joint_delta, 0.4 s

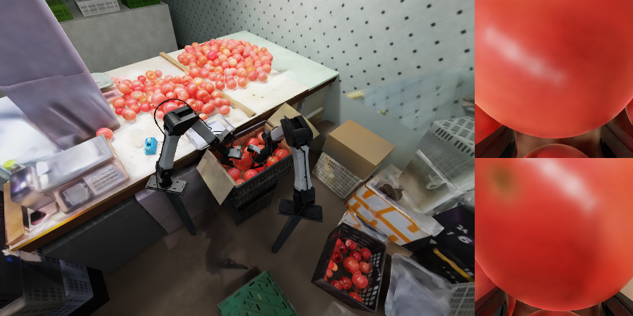R joints 29 128 69 -31 -39 -56, 270 -79 -47, -29 56 -78, 94 1 -34, 66. L joints -42 117 53 0 17 48, 267 42 -47, 11 -49 -86, -99 2 -14, 59. Camera -435 -122 891, 61 12 -78, 20 -98 0

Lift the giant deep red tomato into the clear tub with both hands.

R510492502514490509495 L492491512514509497490
